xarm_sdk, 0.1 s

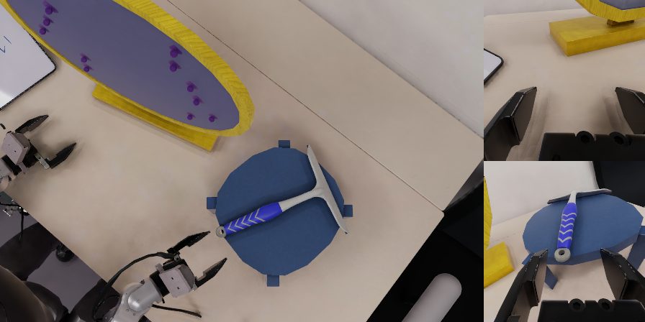R 324 -249 141, 94 -29 -18, -33 -92 -22, 56. L 307 195 27, 96 -12 -25, -14 -99 -5, 86. Camera 326 -310 1189, 16 12 -98, 62 -78 1
right.set_servo_cartesian([324.5, -249.3, 141.2, -130.2, -73.4, -68.1])
right.set_gripper_position(550)
left.set_servo_cartesian([307.3, 194.7, 26.7, -169.3, -75.0, -18.3])
left.set_gripper_position(850)

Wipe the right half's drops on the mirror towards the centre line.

right.set_servo_cartesian([332.5, -242.9, 141.7, -151.8, -76.0, -51.9])
right.set_gripper_position(520)
